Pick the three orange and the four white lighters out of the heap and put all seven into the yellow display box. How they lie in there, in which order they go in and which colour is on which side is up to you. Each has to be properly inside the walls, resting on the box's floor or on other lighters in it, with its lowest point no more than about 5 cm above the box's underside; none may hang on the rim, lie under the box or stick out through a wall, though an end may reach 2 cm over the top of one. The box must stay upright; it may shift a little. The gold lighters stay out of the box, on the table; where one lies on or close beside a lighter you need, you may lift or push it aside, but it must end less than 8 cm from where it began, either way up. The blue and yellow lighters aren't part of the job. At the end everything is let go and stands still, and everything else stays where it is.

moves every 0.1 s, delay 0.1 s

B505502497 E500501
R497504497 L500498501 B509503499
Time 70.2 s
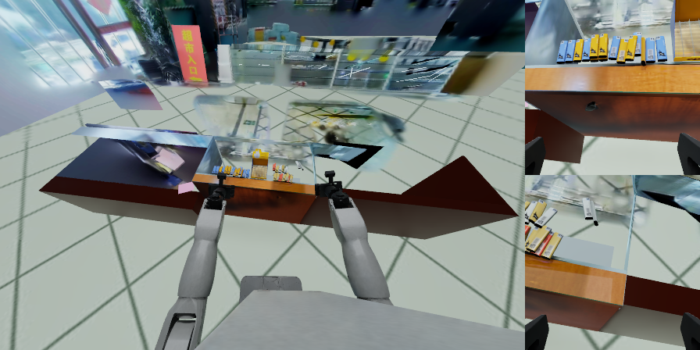C555 R586681362509561579599484501089e578652211 L441684362493562579599516496090e446652211 E500555

R497504497 L500498501 B514505499
R498503498 L501498501 B517506500
L500498501 B519507500
B519507500
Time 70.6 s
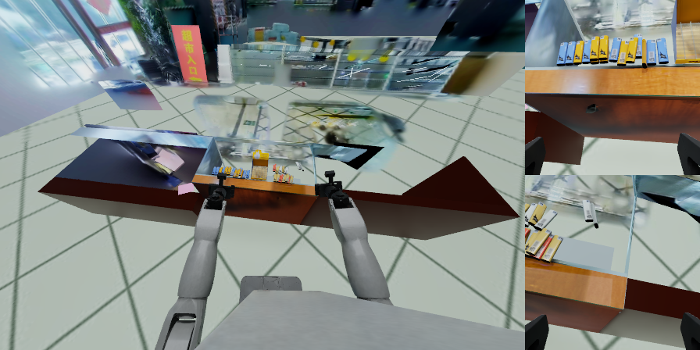C555 R592679360509561579599484502089e584650208 L447682359493562578599516496090e452650208 E500555

B519508500
B519508500
B519508500
B519508500
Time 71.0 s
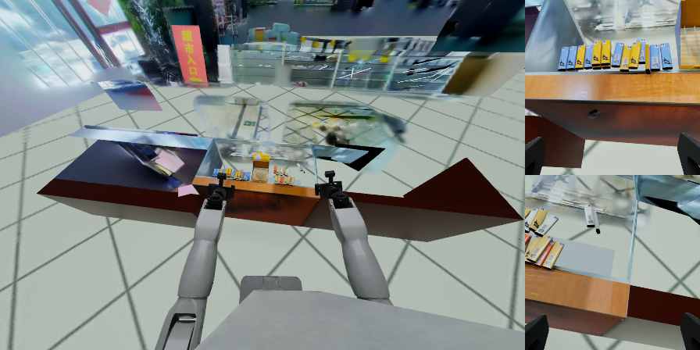C554 R587678365508561579599484502089e580650213 L442682364493562578599516496090e448650213 E500555

B519507500
B519507500
B519507500
B519507500
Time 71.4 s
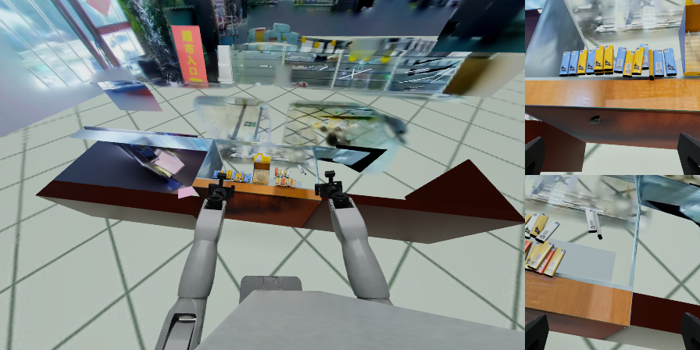C554 R587682360508561579599484502089e581653207 L442685358492562578599516497090e448653207 E500555

B519508500
B519508500
B519508500
B519508500
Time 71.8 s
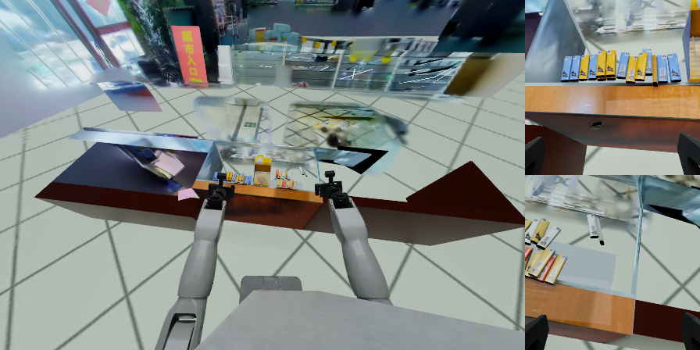C555 R589680364509561579599484501089e581651212 L444683364493562578599516496090e449651212 E500555

B519507500
B519507500
B519507500
B519507500
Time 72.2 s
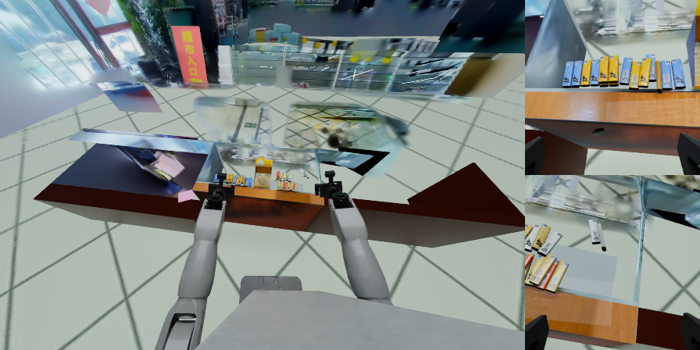C554 R588679364508561579599484502089e581650212 L443682363493562578599516496090e449650212 E500555

B518508500
B518508500
B518508500
B519507500
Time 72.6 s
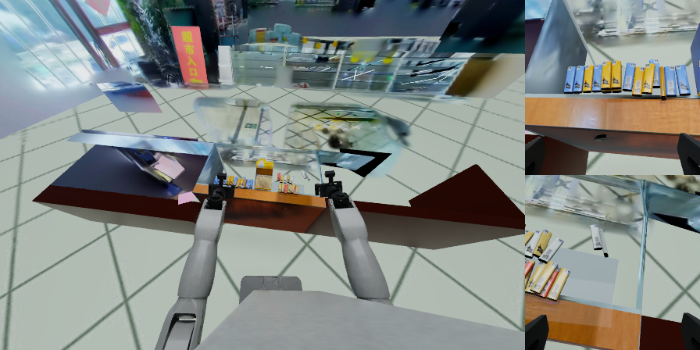C554 R592680367508561579599484502089e585652214 L447684366493562578599516496090e453652214 E500555

B519507500
B519507500
B519508500
B519508500
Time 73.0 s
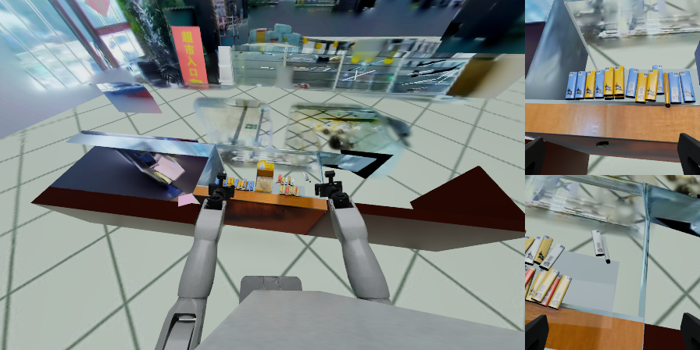C554 R589678368508561579599484502089e582649216 L444681367493562578599516496090e450649216 E500555

B519508500
B519507500
B519507500
B519507500
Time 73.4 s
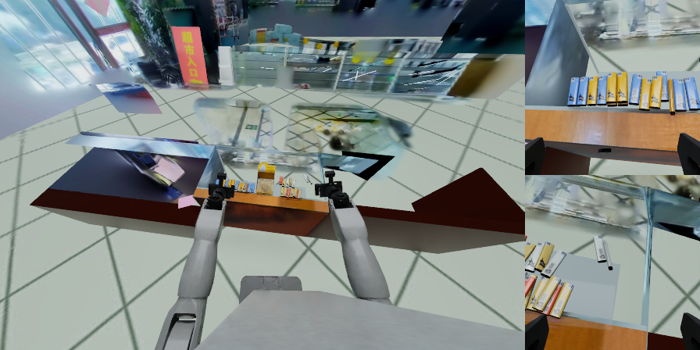C555 R587681362509561579599484502089e580652210 L443684361493562578599516496090e448652210 E500555

B519507500
B519508500
B519508500
B519508500
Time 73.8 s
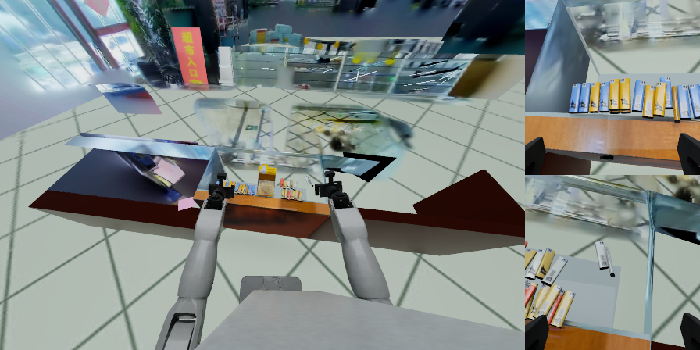C554 R587679364509561579599484502089e579650212 L442682363493562578599516496090e447650212 E500555

B519508500
B519507500
B519507500
B519507500
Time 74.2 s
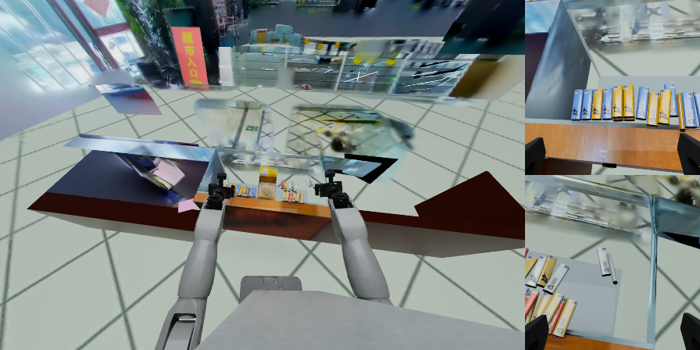C554 R587679367509561579599484502089e580650215 L442682366493562578599516496090e447650215 E500555

B519507500
B519508500
B518508500
B518508500
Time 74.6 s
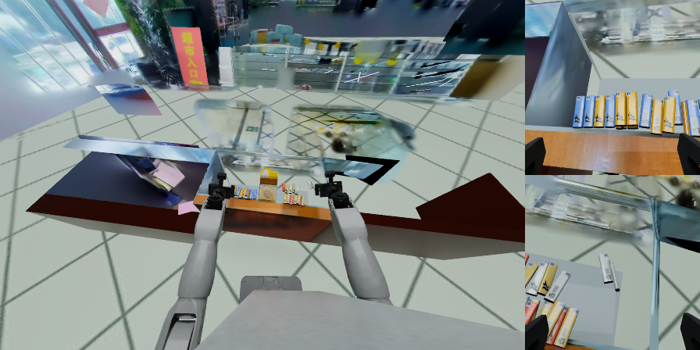C554 R586680366508561579599484502089e580651214 L442683365492562578599516497090e448651213 E500555

B518508500
B519507500
B519507500
B519507500
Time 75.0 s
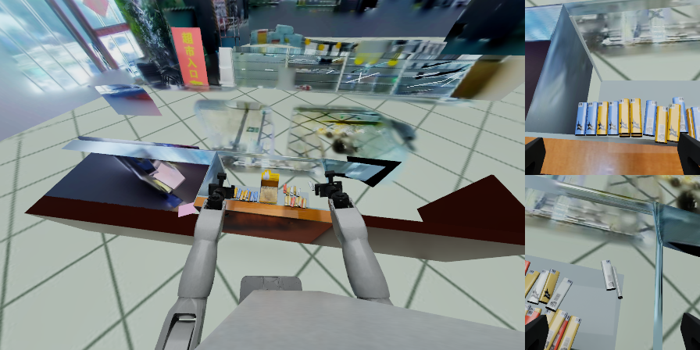C554 R590680365509561579599484501089e582651213 L445683365493562578599516496090e450651213 E500555

B519507500
B519508500
B519508500
B519508500
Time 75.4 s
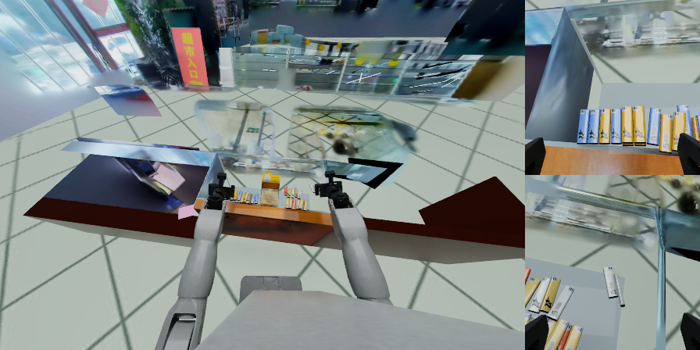C555 R589679362509561579599484501089e581650210 L444682362493562578599516496090e449650211 E500555

B519508500
B519507500
B519507500
B519507500
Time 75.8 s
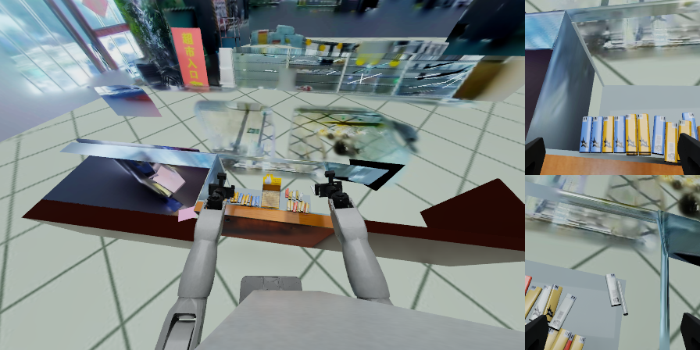C555 R588681362509561579599484501089e580652210 L443684363493562578599516495090e448652211 E500555

B519507500
B519508500
B519508500
B519508500
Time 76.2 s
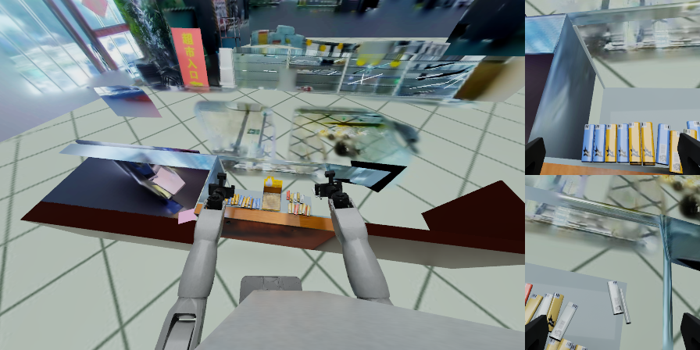C554 R584680364509561579599484501089e576651212 L440683364493562579599516495090e444651213 E500555

B519508500
B519507500
B519507500
B519507500
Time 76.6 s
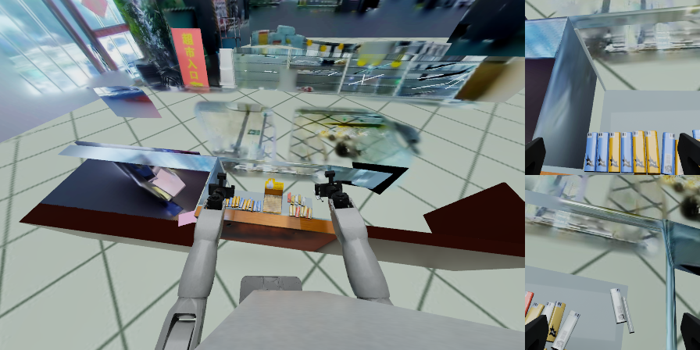C555 R587680361509561579599484501089e579651209 L443683361493562578599516496090e447651210 E500555

B519507500
B518508500
B518508500
B518508500
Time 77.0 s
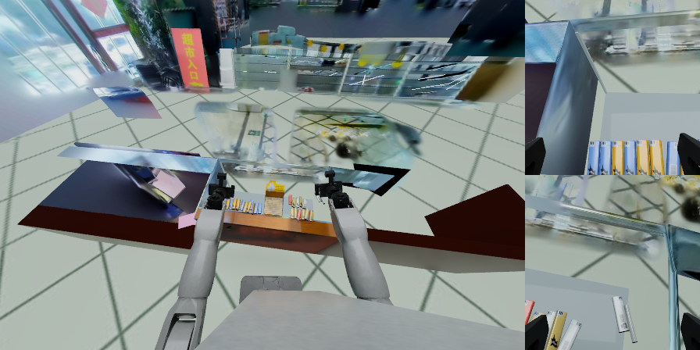C554 R589679365509561579599484501089e581650213 L444682365493562578599516496090e449650213 E500555

B519507500
B519507500
B519507500
B519508500
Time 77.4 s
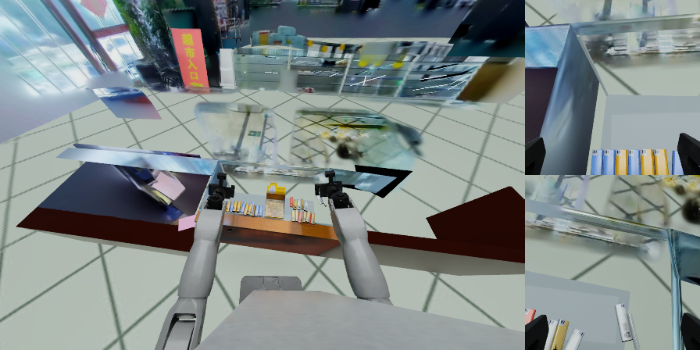C554 R588678365508561579599484502089e581649213 L443681364493562578599516496090e449649213 E500555

B519508500
B519508500
B519507500
B519507500
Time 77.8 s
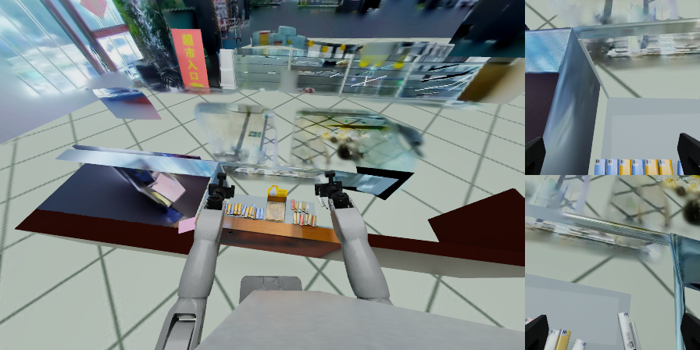C554 R586676365508561579599484502089e579648213 L441680364493562578599516496090e447647213 E500555

B519507500
B519508500
B519508500
B519508500
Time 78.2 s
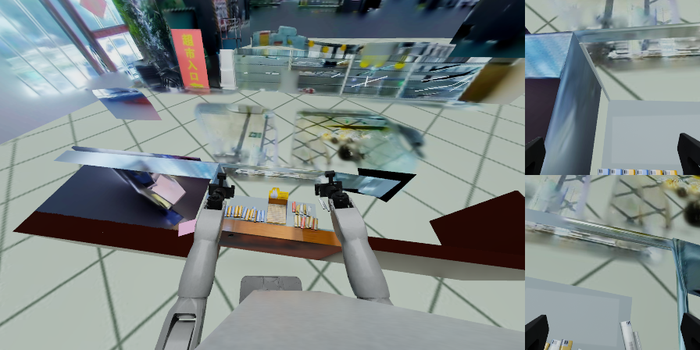C553 R582678367509561579599484502089e575649215 L438681366493562578599516496090e443649215 E500555

B519507500
B519507500
B519507500
B519508500
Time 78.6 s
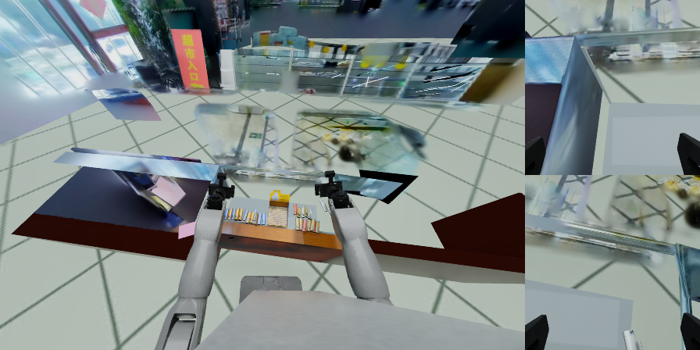C554 R588674366509561579599484502089e581645214 L444677365493562578599516496090e449645214 E500555

B519508500
B519508500
B519507500
B519507500
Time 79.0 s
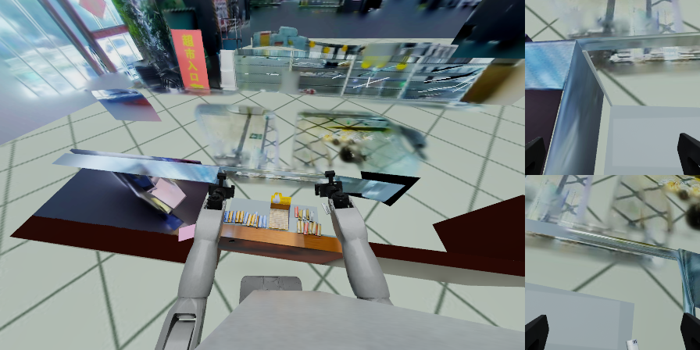C555 R584679362509561579599484501089e576651210 L440683362493562579599516495090e444651211 E500555

B518507500
B518507500
B518508500
B519508500
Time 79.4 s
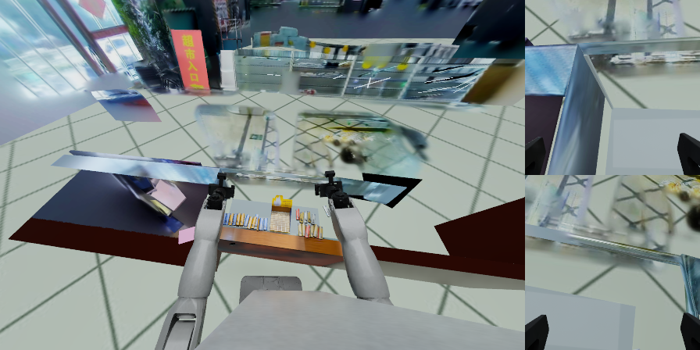C555 R587682362509561579599484502089e580653210 L442685361493562578599516496090e448653210 E500555

B519508500
B519508500
B514506500
B510504500
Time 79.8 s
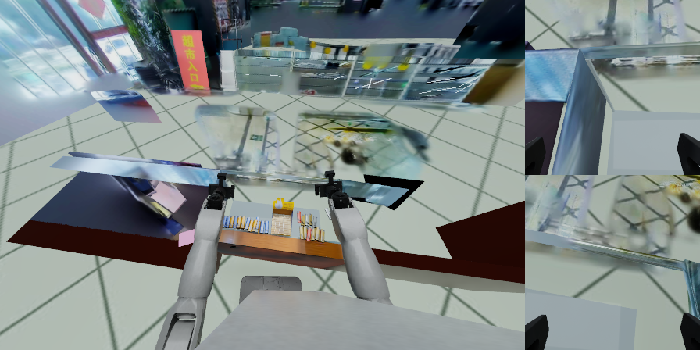C554 R588679365509561579599484501089e579651213 L443683366494562579599516495090e447650214 E500555

B505502500
hold
hold
R500504491499500501500
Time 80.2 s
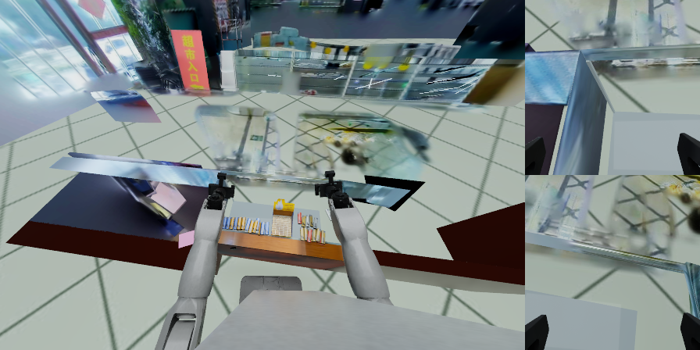C555 R586683362508561579599484502089e579654210 L441686361493562578599516496090e447654210 E500555

R500508481497500501500
R499516465494501502500
R499522454493502503500
R500524448492502504500
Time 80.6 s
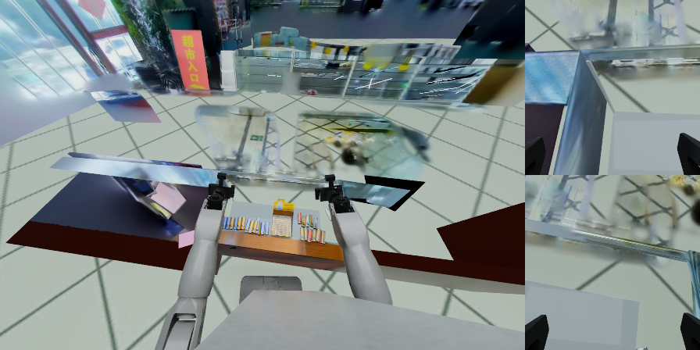C555 R586687352508565576599486502089e578654202 L441686361493562578599516496090e447654210 E500555

R497527445491501504500
R497525445491501504500
R499524445492501504500
R498524445492502504500
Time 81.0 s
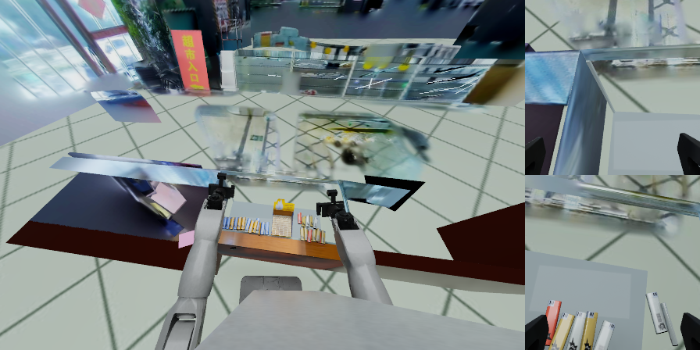C555 R585695334506572569600490501089e577652188 L441686361493562578599516496090e447654210 E500555

R497525445491502504500
R497523448492501504500
R498521451493501504500
R500516461494501503500
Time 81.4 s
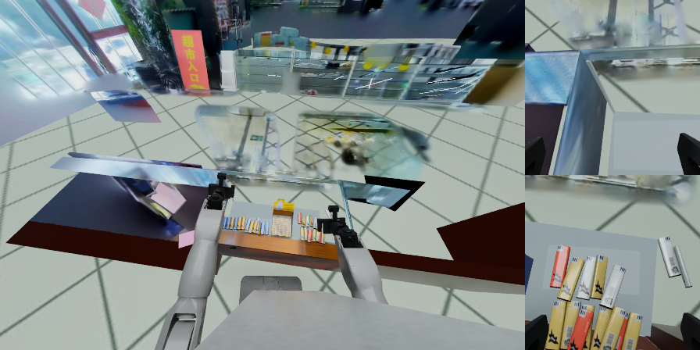C555 R584704314503579561600496500089e575648174 L441686361493562578599516496090e447654210 E500555

R499512470495501502500
R498506485
R499501495e504498496
R500498501e505500500
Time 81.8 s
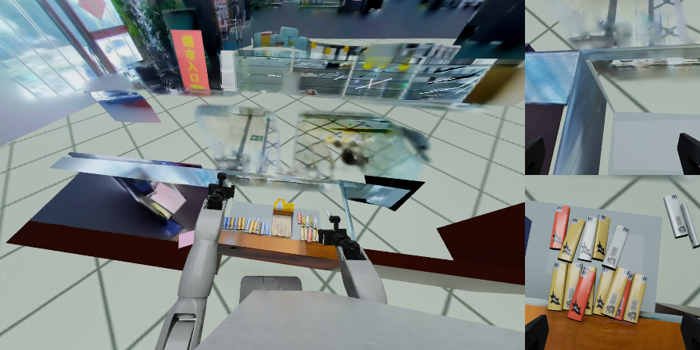C555 R583709303501583556600499499089e574646166 L441686361493562578599516496090e447654210 E500555

R501498501
hold
hold
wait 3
R496509500499502500460
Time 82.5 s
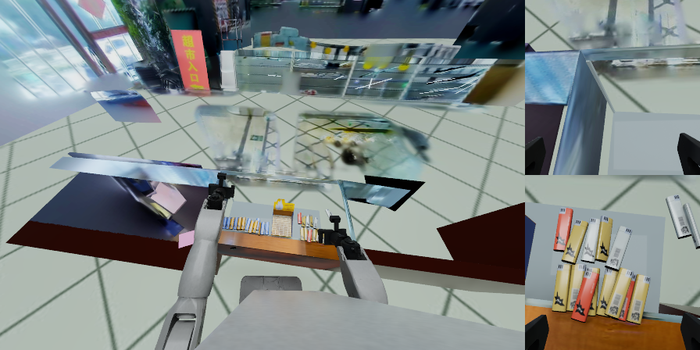C555 R583709304501583556600500499089e574646166 L441686361493562578599516496090e447654210 E500555

R493518500498504501460
R486532499496508502470
R480541499494510502491
R475547499493511502500
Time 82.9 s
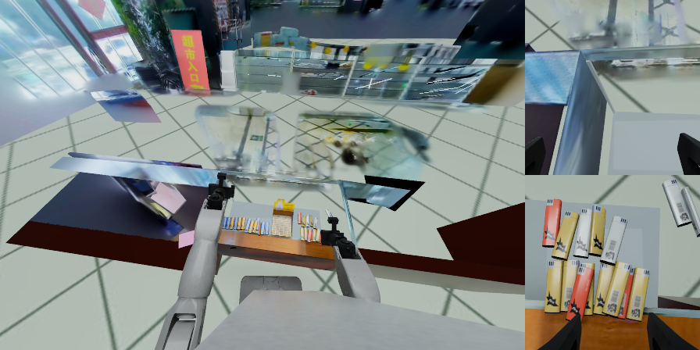C555 R582717303506585552600499491044e569647169 L441686361493562578599516496090e447654210 E500555

R475548500494512502500e469507522
R478545502495511503500e479506523
R478543502495508504500
R492532505496506501494
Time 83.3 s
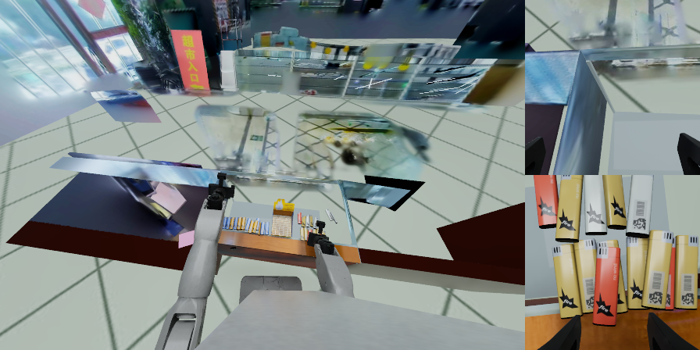C555 R572736302510590543597501476044e557649176 L441686361493562578599516496090e447654210 E500555

R495523507498504500494
R496511506500502500495e509503509
R498504504e512502503
R499501501
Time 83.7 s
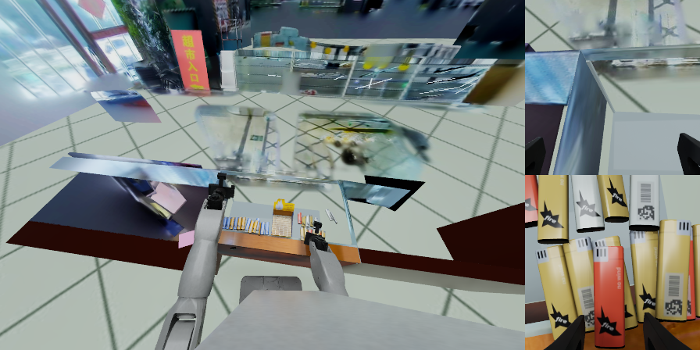C555 R571743304513591540596500471039e554650182 L441686361493562578599516496090e447654210 E500555

R505501500
hold
hold
hold
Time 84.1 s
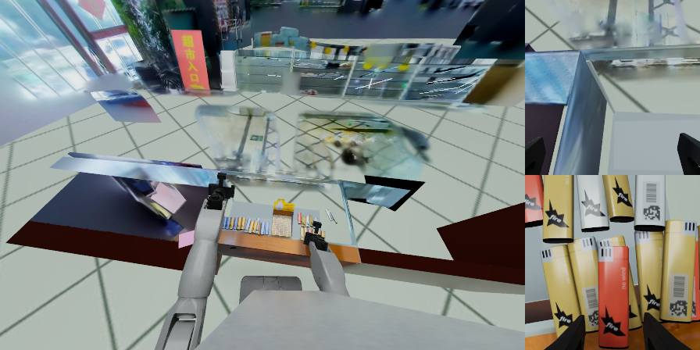C555 R571744304512591540596500471039e556651182 L441686361493562578599516496090e447654210 E500555

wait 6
R500507502
R500513504
R501515505e514504510
R502512507e518504510
R505508505
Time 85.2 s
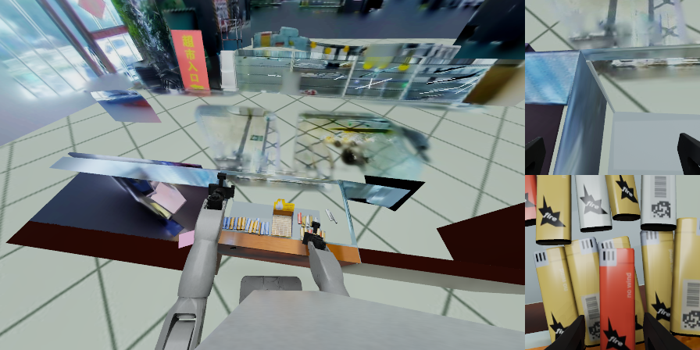C555 R570748305511591540596501471039e558652185 L441686361493562578599516496090e447654210 E500555

R506505504
R502502501500500500461
R501501500499500501461e511501501
R500500500500500501476e510500500
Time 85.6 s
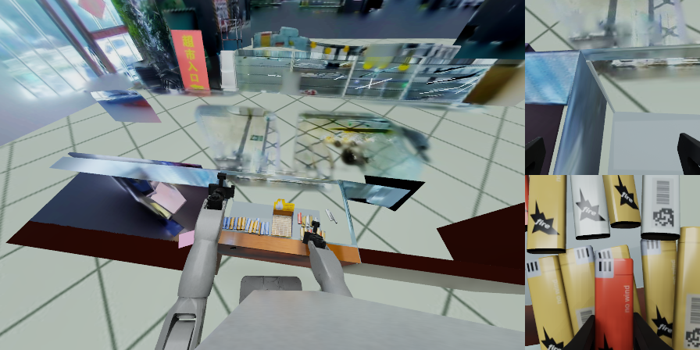C555 R571750306512591540596500471024e562652187 L441686361493562578599516496090e447654210 E500555

R502500501500499500476
R503500499500500499477
hold
hold
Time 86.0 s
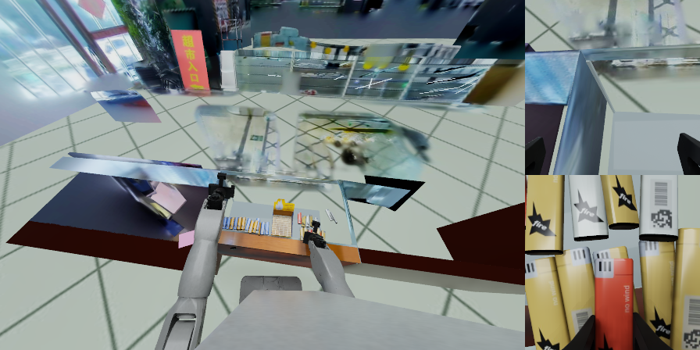C555 R572750306512591540596500472024e564652187 L441686361493562578599516496090e447654210 E500555

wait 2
R498493499500499500490
R497485499
R493474499500495500490
R488469495499492500490e517496484
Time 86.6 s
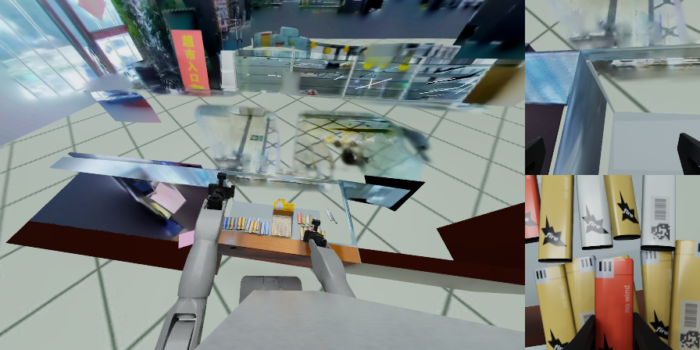C555 R571746308511590541596501473024e564652186 L441686361493562578599516496090e447654210 E500555

R484469491498490500490e521496483
R488469492499490500490
R492476494500492499490
R493482495500494499490
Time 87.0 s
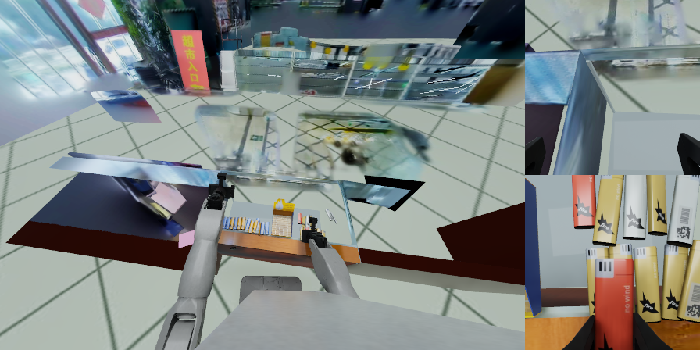C555 R564733306505591541599501485024e570651180 L441686361493562578599516496090e447654210 E500555

R495491496499497500490
R498498497e509499499
Re508500500
hold
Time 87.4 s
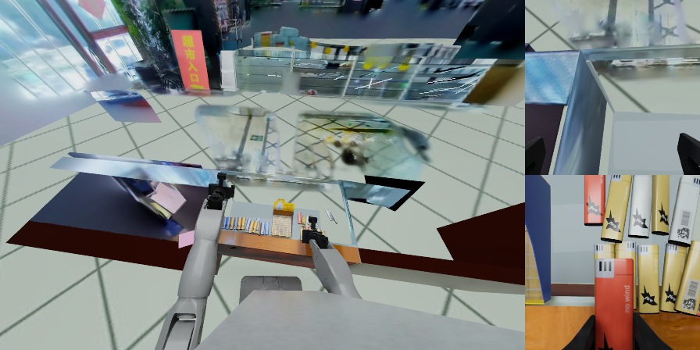C555 R562730305503592540599501489024e572650179 L441686361493562578599516496090e447654210 E500555

hold
hold
hold
hold
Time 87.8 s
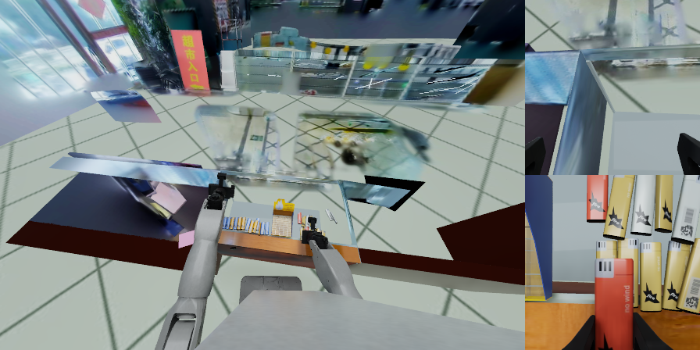C555 R562730304503592540599501490024e573650179 L441686361493562578599516496090e447654210 E500555

R489499503
R479499506
R464499511499499500490
R446498516e476506520
R440496521e474506525
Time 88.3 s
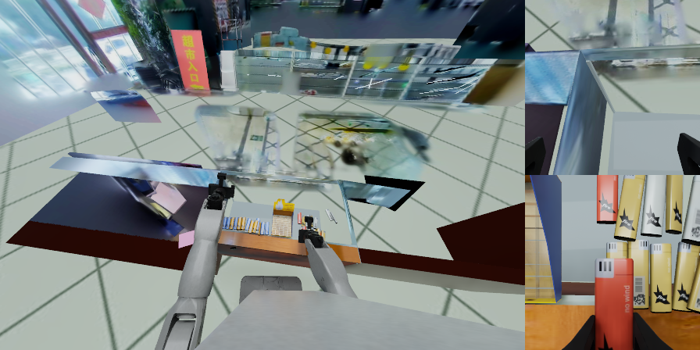C555 R553731306506592539600498490024e568651182 L441686361493562578599516496090e447654210 E500555

R443495522499500501490
R467497515e487503519 Le500500500
R485497508e506502511 Le500500500
R479501509
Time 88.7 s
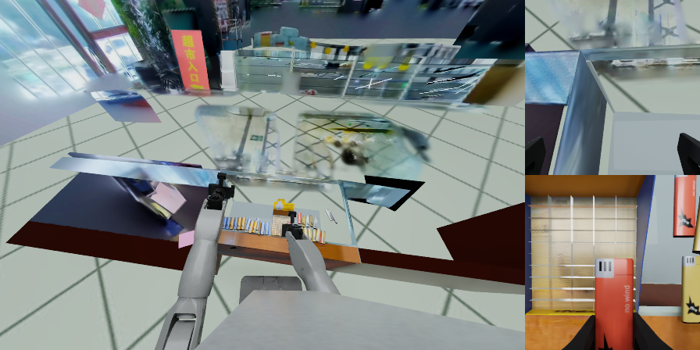C555 R534729312502593538600501490024e560653189 L441686361493562578599516496090e447654210 E500555

R493503509e503502513 Le500500500
R491503503e510502510 Le500500500
R493497504e515502507 Le500500500
R481499511
